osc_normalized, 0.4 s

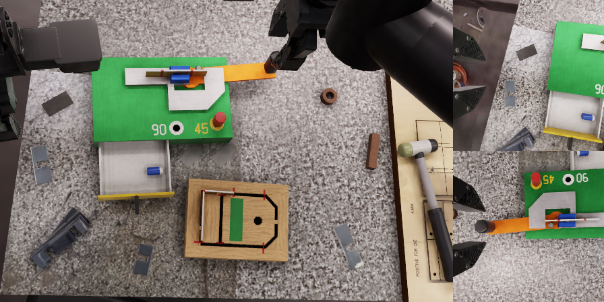R 530 -42 133, 0 2 -100, 94 35 0, 41. L 302 272 127, 0 0 -100, -87 -50 0, 33. Camera 142 55 866, 28 -9 -96, 30 -94 18

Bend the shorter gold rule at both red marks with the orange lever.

[0.010, -0.012, -0.070, -0.011, 0.001, -0.011, 0.19, 0.000, 0.000, 0.000, 0.000, 0.000, 0.000, 0.35]
